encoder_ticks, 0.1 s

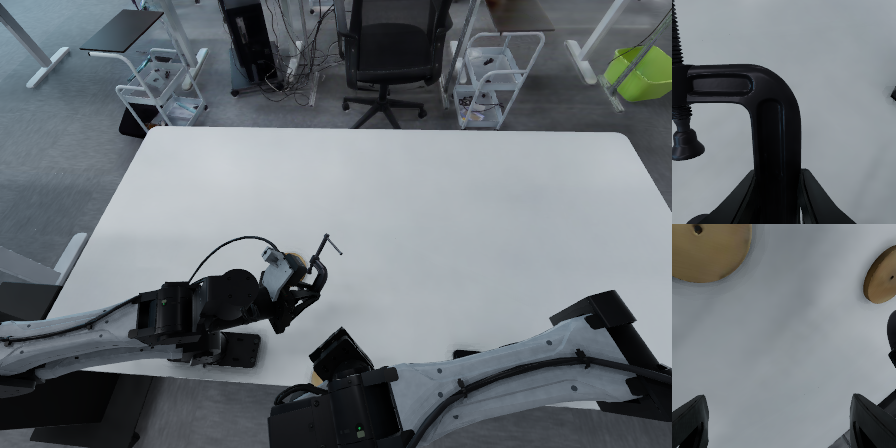R joints 107 99 86 -77 29 -29, -12 13 167, 46 14 -87, 60 68 42, 70. L joints -72 27 20 -25 -9 -25, 99 91 145, 40 -74 -53, -74 -61 29, 21. Camera -81 1 723, 50 8 -86, 8 -100 -4
3266,3173,3022,1171,2379,1721,70,1232,2357,2276,1758,1949,1760,21

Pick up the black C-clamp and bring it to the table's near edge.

3281,3100,2984,1186,2466,1560,67,1075,2335,2252,1843,1830,1767,0
